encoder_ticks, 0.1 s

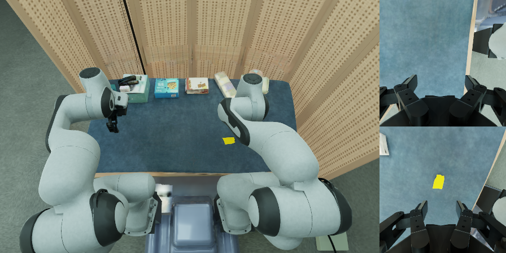R joints 2 -37 -3 -158 -4 123 28, 341 -256 259, 2 -2 -100, -94 -33 -1, 52. L joints 5 -42 7 -153 6 110 52, 315 325 311, -2 1 -100, -100 -2 1, 85. Camera -187 -15 1138, 50 0 -87, -1 -100 0
2076,1630,2014,248,2004,3443,2368,52,2103,1567,2124,308,2111,3302,2643,85

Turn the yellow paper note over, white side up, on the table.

2089,1657,1989,233,1994,3484,2303,52,2124,1568,2155,316,2132,3295,2679,85
